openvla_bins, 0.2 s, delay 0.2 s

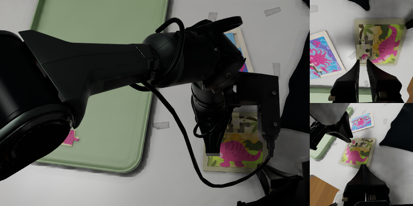R 172 109 684, -33 -41 85, 94 -14 30, 0. L 101 23 719, 16 35 92, -6 94 -34, 15. Camera 709, -14 -36 -92

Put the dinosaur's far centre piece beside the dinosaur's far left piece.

129 128 128 128 128 128 0 127 129 129 128 128 128 35
